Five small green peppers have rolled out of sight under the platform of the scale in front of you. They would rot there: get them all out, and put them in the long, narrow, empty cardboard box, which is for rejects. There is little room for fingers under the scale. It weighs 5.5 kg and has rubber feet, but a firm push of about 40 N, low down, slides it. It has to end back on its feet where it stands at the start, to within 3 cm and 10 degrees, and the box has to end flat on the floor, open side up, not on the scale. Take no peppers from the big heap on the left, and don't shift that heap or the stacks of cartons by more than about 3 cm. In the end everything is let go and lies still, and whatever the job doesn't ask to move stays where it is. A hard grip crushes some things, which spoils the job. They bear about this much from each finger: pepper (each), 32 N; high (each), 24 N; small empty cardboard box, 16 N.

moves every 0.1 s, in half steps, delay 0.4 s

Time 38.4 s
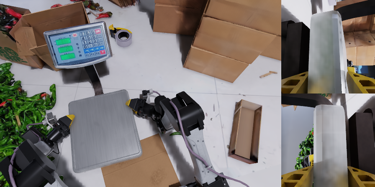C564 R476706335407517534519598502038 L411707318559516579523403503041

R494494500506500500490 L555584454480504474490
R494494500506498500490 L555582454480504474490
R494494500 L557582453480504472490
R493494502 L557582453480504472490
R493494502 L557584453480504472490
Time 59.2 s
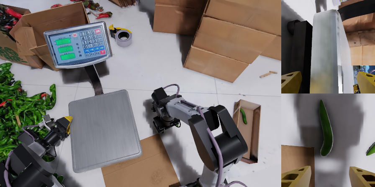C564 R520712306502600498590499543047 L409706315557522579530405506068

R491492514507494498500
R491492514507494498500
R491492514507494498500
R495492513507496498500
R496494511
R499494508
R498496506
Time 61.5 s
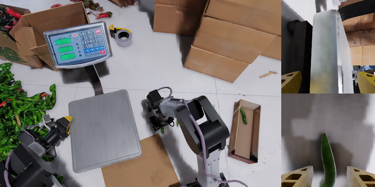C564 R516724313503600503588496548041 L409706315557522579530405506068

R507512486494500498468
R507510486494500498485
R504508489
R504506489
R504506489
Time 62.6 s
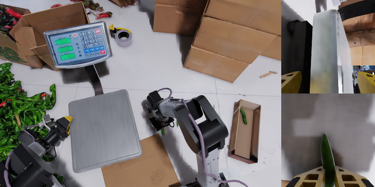C564 R518725310505600499587496548009 L409706315557522579530405506068

R480450544518500509500
R483462534514500507500
R483462534514502507500
R483462534514502507500
R485464531513500507500
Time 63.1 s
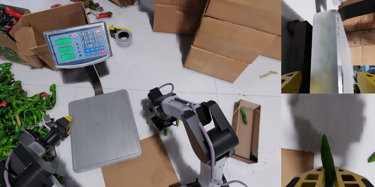C564 R519714307507600495587497549009 L409706315557522579530405506068

R490474522509500505500
R495488509
hold
hold
hold
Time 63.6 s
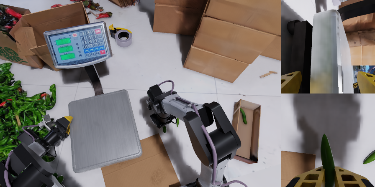C564 R517710312504600501587496549009 L409706315557522579530405506068

hold
R530498494502506501500
R560496487502512501500
R569496480500512500500
R580502478500514500500
R582506474500514500500
R592506469501516498500
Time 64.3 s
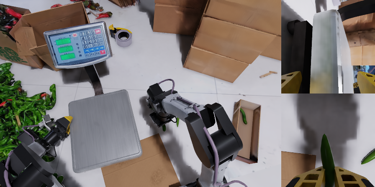C564 R518709312503600502588496548009 L409706315557522579530405506068

R566506475501510498500
R566506475500510500500
R575508474498510499500
R590506468498514499500
R565508472498508499500
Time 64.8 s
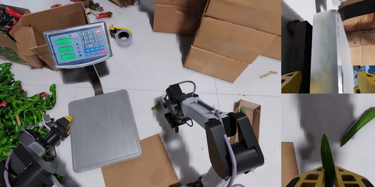C564 R534706309503600504593496537009 L409706315557522579530405506068

R561508471500508500500
R570510472500510500500
R584508466500514500500
R561508473498508499500
R559508472497506501500
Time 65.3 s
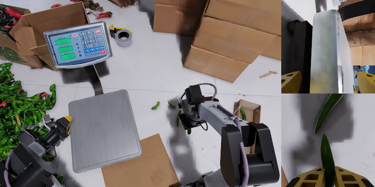C564 R548705307503600506596496528009 L409706315557522579530405506068

R566510469497508501500
R580508465499512502500
R556510469497508503500
R553510470499506504500
R560510468499508504500
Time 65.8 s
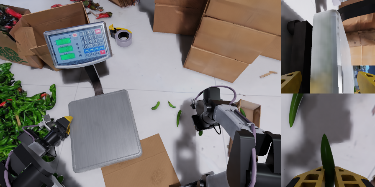C564 R562703305504600508598495519009 L409706315557522579530405506068

R575506468499512504500
R552506474499508504500
R554504481501506503500
R563502484503508503500
R581498482503512503500
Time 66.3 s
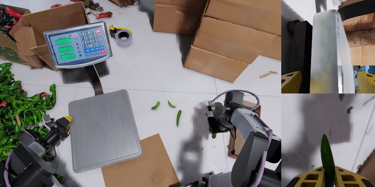C564 R577703301504600509600495509009 L409706315557522579530405506068

R557504489501508504500
R553510487498506506500
R559512483497508508500
R573510480500512506500
R559510485500510506500
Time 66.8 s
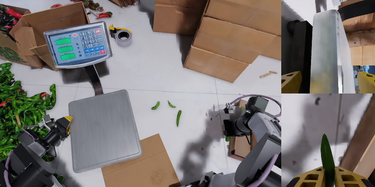C564 R592700297506599512600494499009 L409706315557522579530405506068

R545512486500506506500
R538514490500506506500
R536516489500506506500
R529516489499506508500
R523516489497504508500
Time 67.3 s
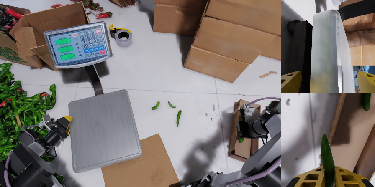C564 R605699295507599513599494491009 L409706315557522579530405506068

R520516492497504508500
R517516493500504506500
R517518493500504506500
R515518493500504506500
R517518493498504506500
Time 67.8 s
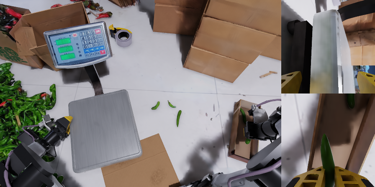C564 R612698293507599513599495487009 L409706315557522579530405506068

R511518493497502508500
R504520495497502508500
R500520494497502508500
R498520495497502508500
R499520496497502508500
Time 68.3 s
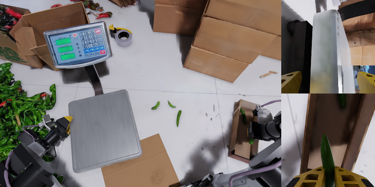C564 R616698293507599514599495485009 L409706315557522579530405506068

R499520496498502506500
R499518496
R499510497
R499506497
R498504499
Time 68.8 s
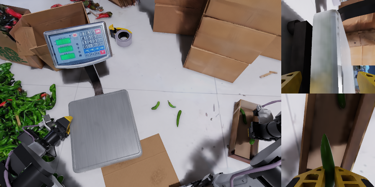C564 R616699293506599513599496485009 L409706315557522579530405506068

hold
hold
R499504497
R499504497
R497504497
R497504497
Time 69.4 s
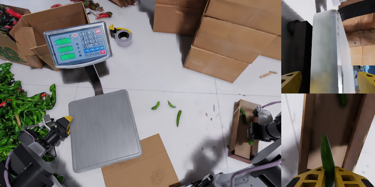C564 R616700292505599513599497484009 L409706315557522579530405506068

R497502497
R497502497
R497502497
R497502497
R496502499
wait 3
R500530500
R500560500
R495556496
R490562492496500505500
R500564500
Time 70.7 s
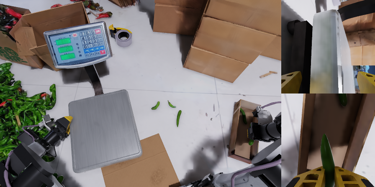C564 R616701292505599513599497484009 L409706315557522579530405506068

R500562500
R493554495
R497540497
R502528501
R498522499
